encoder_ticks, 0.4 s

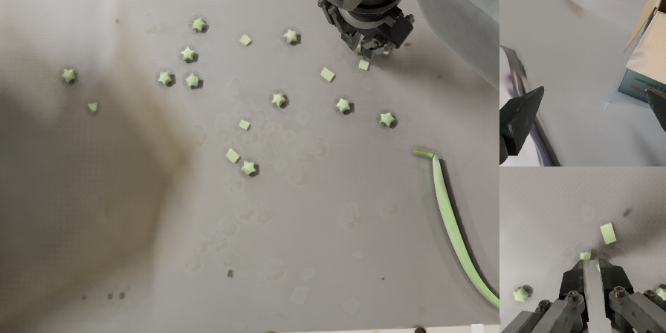R joints -11 46 -47 79 147 -15 68, 462 -243 16, 0 -1 -100, -58 -81 0, 15. L joints 103 -46 -87 -86 -25 11 74, 289 580 254, 71 -39 -59, -47 -88 1, 88. Camera 146 -197 857, 21 8 -97, 3 -100 -8
1924,2572,1515,2945,3726,1875,2825,15,3221,1528,1053,1073,1762,2172,2895,88

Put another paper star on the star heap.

1920,2534,1516,3033,3733,1900,2852,25,3221,1528,1053,1073,1762,2172,2895,88
